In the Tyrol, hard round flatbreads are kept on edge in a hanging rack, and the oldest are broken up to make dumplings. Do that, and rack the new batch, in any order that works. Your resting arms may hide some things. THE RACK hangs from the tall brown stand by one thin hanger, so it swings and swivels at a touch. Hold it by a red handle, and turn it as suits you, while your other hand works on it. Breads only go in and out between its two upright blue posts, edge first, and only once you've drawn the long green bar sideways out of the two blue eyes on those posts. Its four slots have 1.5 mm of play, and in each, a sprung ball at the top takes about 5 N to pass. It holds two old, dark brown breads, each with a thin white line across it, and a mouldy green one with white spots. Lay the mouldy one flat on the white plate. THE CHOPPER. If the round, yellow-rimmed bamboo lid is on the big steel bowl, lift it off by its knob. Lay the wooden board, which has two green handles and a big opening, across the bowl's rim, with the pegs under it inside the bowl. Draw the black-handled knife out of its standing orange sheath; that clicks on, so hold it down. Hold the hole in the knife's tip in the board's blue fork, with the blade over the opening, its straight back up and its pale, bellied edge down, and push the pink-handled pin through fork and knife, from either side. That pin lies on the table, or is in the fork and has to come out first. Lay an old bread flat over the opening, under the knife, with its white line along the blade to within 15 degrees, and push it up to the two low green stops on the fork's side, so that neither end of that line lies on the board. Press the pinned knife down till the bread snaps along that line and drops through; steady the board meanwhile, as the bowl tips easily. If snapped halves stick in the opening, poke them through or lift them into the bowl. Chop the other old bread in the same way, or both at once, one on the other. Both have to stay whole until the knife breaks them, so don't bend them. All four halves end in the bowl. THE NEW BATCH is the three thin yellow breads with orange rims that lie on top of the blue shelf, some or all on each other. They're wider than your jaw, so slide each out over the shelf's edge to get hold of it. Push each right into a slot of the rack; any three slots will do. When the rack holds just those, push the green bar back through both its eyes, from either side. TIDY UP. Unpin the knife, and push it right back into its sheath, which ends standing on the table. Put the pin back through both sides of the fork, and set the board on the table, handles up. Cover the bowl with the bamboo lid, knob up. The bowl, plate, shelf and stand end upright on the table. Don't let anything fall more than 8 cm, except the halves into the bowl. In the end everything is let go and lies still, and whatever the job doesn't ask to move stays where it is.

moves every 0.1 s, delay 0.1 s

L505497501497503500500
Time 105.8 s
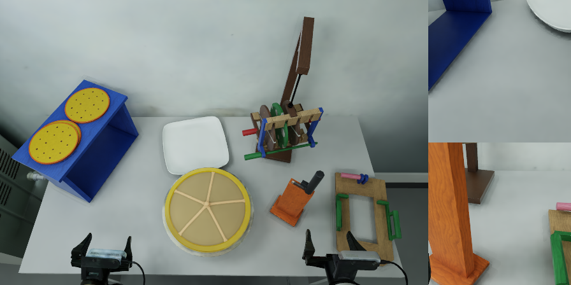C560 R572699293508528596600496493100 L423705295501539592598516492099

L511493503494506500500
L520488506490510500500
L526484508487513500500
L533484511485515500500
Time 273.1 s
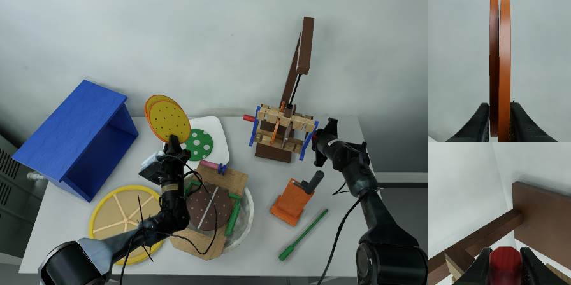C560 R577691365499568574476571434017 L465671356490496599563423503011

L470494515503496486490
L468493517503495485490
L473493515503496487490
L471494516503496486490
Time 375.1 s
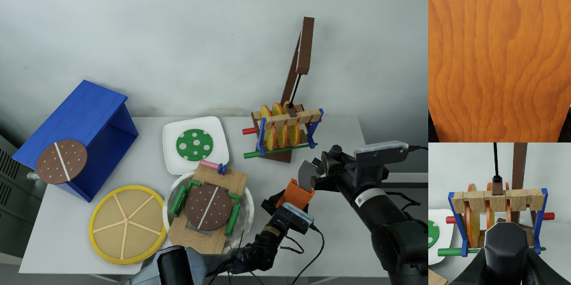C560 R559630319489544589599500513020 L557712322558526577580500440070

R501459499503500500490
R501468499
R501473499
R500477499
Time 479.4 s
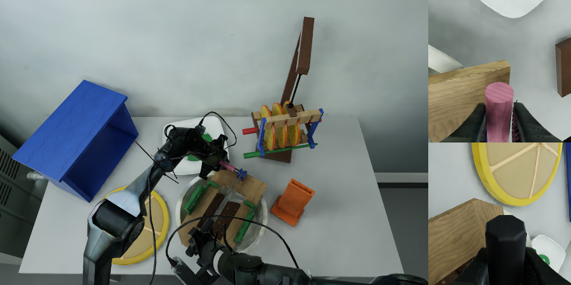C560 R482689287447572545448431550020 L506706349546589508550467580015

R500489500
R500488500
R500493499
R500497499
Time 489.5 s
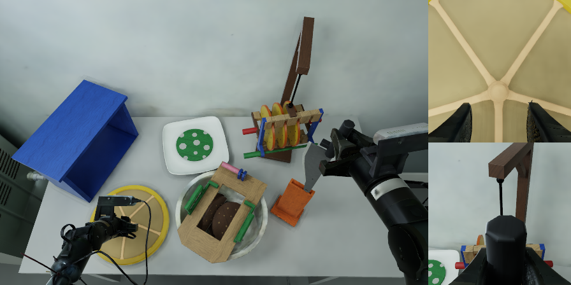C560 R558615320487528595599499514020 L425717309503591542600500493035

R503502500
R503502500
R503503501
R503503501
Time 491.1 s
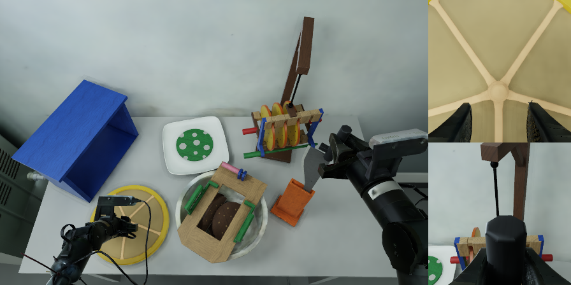C560 R560622322486529595599500514020 L425717309503591542600500493035

R500500496
R500498496
R500497496
R501497496
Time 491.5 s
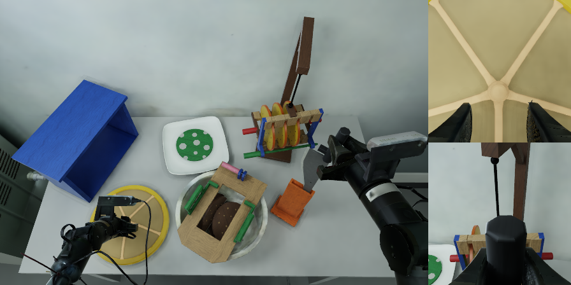C560 R559623322487529595599499514020 L425717309503591542600500493035

R501497496
R500497497
R500499498
hold
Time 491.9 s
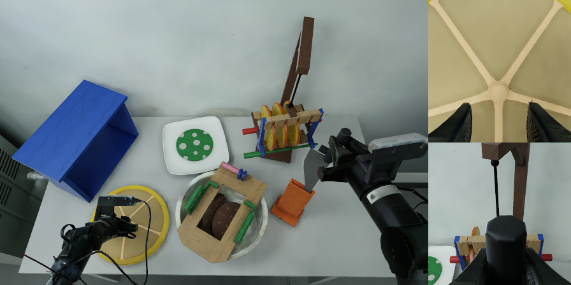C560 R559622321487527595599499514020 L425717309503591542600500493035

hold
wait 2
R500512500
R500523500501499500490
R501534500501498500490
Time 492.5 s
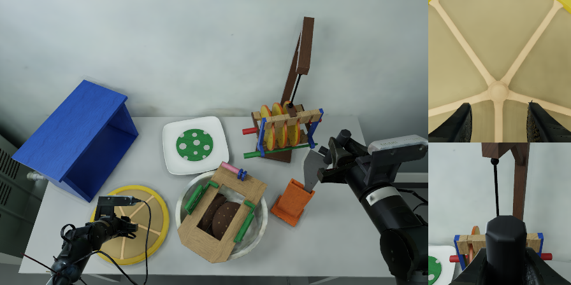C560 R560625321487527595599499514020 L425717309503591542600500493035

R501538501
R501538501501497500490
R501538500
R501538500501497500490
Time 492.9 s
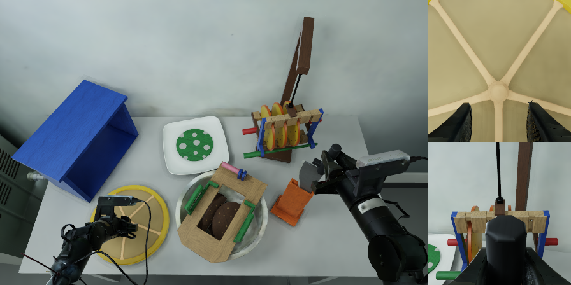C560 R560639320484528595598499517020 L425717309503591542600500493035

R501538500
R501525501
R501523501500498500490
R501522500
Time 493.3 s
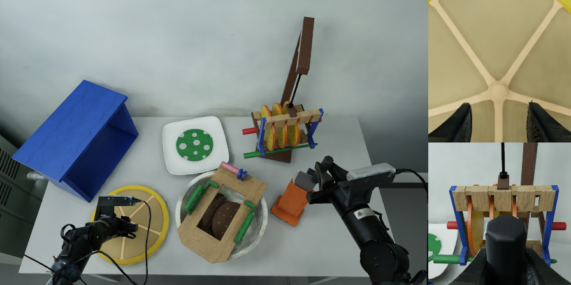C560 R560650320482527594598499519020 L425717309503591542600500493035

R500523500
R499518500500498500490
R499516501
R499514500
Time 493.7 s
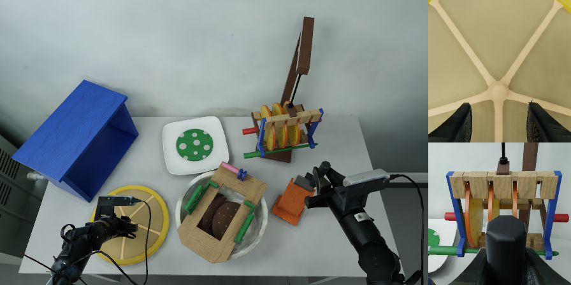C560 R560656320481526595598499520020 L425717309503591542600500493035

R498513500
R498513500
R498513500
R497513500
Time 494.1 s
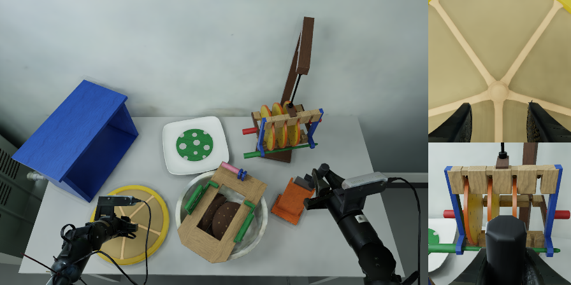C560 R561658321481525595598499520020 L425717309503591542600500493035

R497513500498497499490
R497511500498497499490
R497508499
R496505499
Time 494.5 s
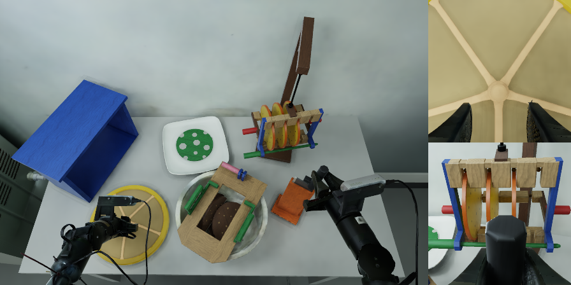C560 R561660320481525595598499520020 L425717309503591542600500493035

R496504499
R495504500
R496504500
R496503499
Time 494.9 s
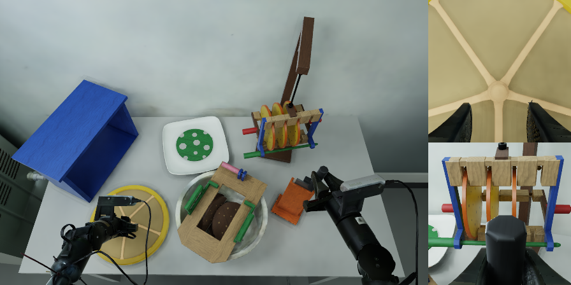C560 R561661320480525595598498521020 L425717309503591542600500493035

R497502499
R497502499
R498502500
hold
hold
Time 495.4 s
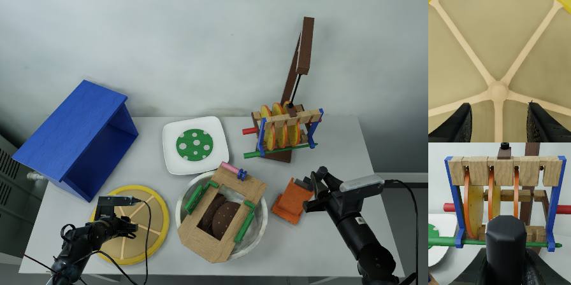C560 R560661320480525595598498522020 L425717309503591542600500493035

hold
hold
R499504500
R499507500
R500506500
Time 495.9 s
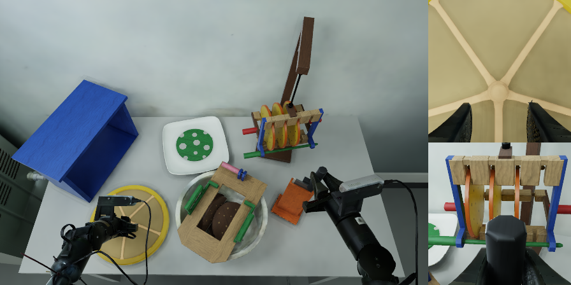C560 R560662320479526594597498522020 L425717309503591542600500493035

R500506500
R500506501
R501506501
R501506501
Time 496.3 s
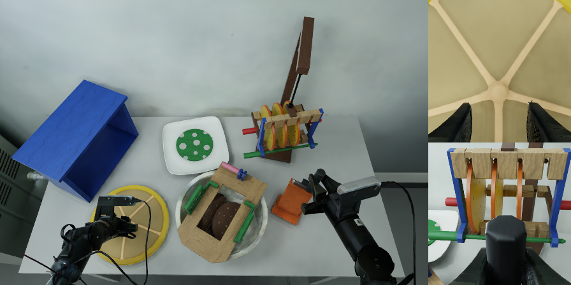C560 R560664320479526594597498523020 L425717309503591542600500493035

R501507501
R502505501
R502506502
R501508502
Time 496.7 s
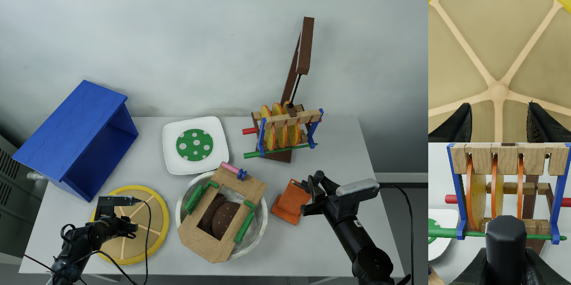C560 R560665320478525594597498523020 L425717309503591542600500493035

R501508501
R501510501
R501513501
R502514501
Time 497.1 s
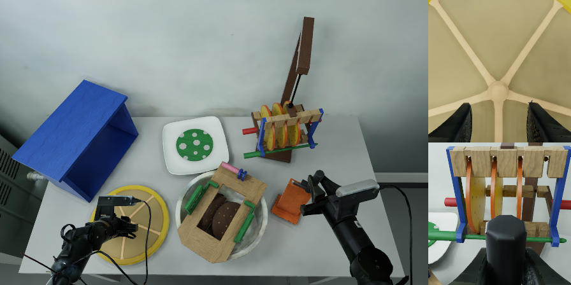C560 R560665320479523595598498522020 L425717309503591542600500493035

R502513501
R501513500497501500490
R501513500496500500490
R501513500496500500490
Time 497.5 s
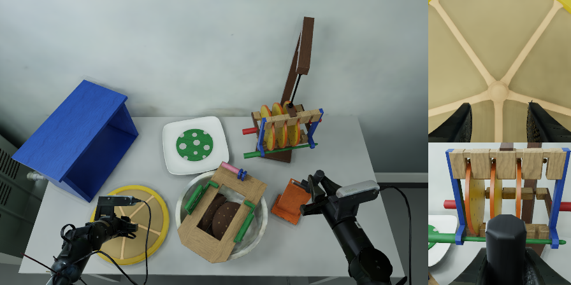C560 R560665320479522595598498522020 L425717309503591542600500493035

R501513500496500500490
R500512500496500500490
R500512500497500500490
R500512500497500500490
R501512500497500499490
R501512500496500500490
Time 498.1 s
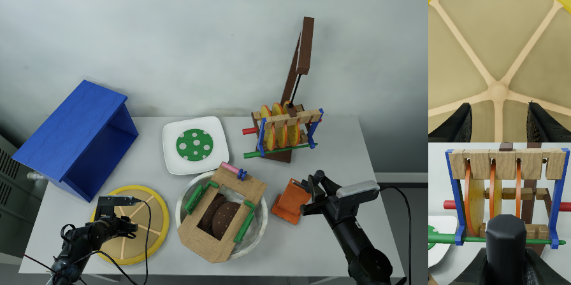C560 R560665320479521595598498522020 L425717309503591542600500493035

R501512500496500500490
R500506500498500500490
R499500501500500500490
R499501501500500500523
R500502501499500500523
R501502501499500499518
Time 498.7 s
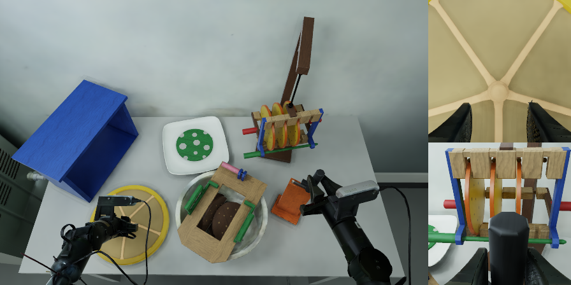C560 R560667320479523595598498522039 L425717309503591542600500493035

R501495501
R501493501
R501492501
R501492501
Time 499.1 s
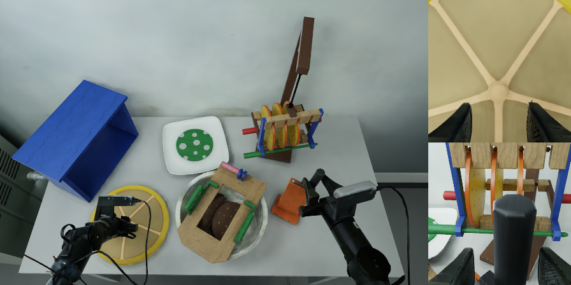C560 R560668320479524595597498522041 L425717309503591542600500493035

R503489490502501501500
R506486480
R505489472501500497500
R501492468500498493500
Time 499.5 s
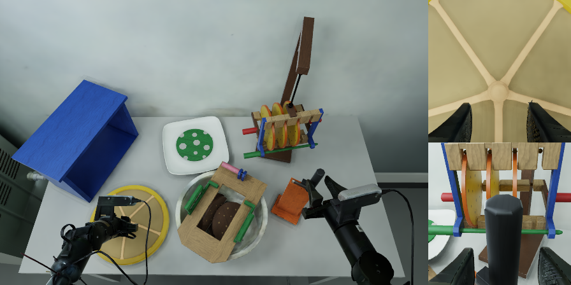C560 R562666316480524595598498521041 L425717309503591542600500493035

R495499473498495486500
R491503477497493481500
R489505483497491479500
R489505487498491478500
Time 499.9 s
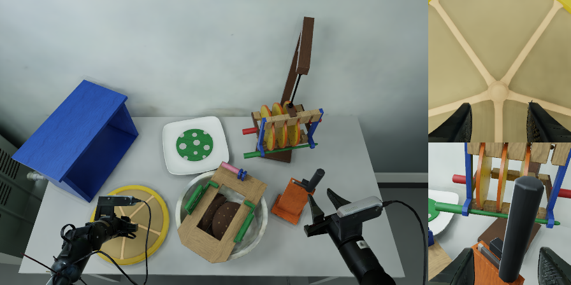C560 R559667308479531593594481528041 L425717309503591542600500493035

R488506490498489478500
R489505492500489479500
R491503495501489479500
R490503496502489480500
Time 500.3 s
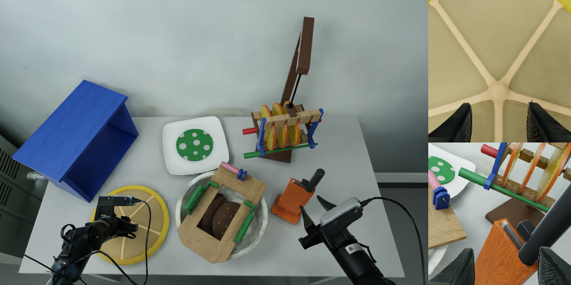C560 R553670304473541587582462543041 L425717309503591542600500493035

R490504497503488480500
R489505499503488481500
R488506499503488481500
R487506500503488481500
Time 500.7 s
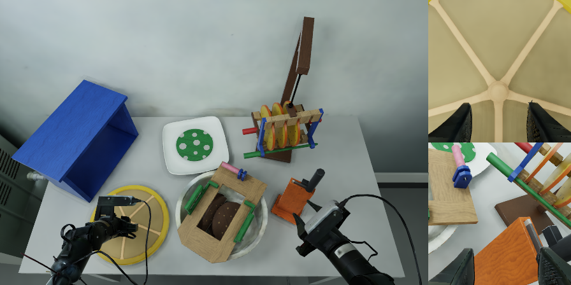C560 R549674302469549582563446556041 L425717309503591542600500493035

R487506500504487481500
R487505500505487481500
R485505500506487482500
R484507499506487482500
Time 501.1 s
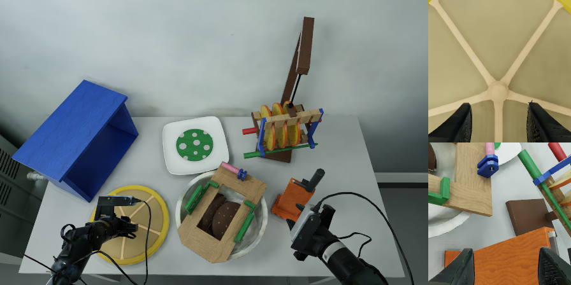C560 R543678301468554577536431563041 L425717309503591542600500493035

R484509498505487482500
R485511497505487481500
R484513496505488481500
R484515496506488481500
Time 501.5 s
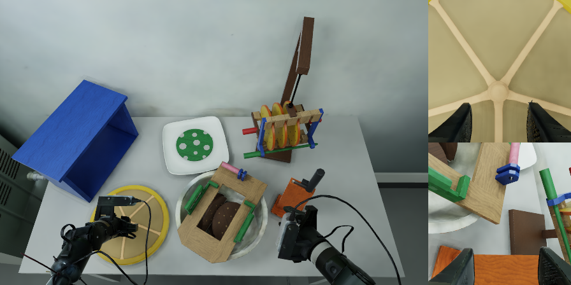C560 R538681300467557575513424564041 L425717309503591542600500493035

R484516496507489480500
R484517495507489480500
R484517494508490480500
R484518494508491480500
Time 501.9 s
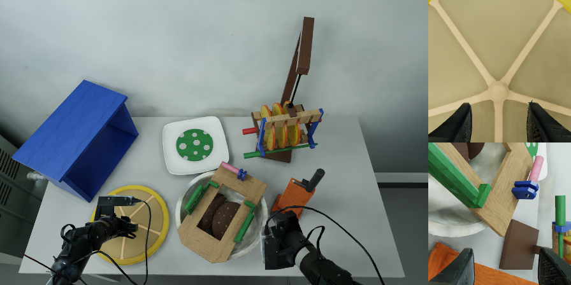C560 R531686298470559574487420559041 L425717309503591542600500493035

R485518494509491480500
R485518494510491480500
R486516495510492481500
R489514496509494484500
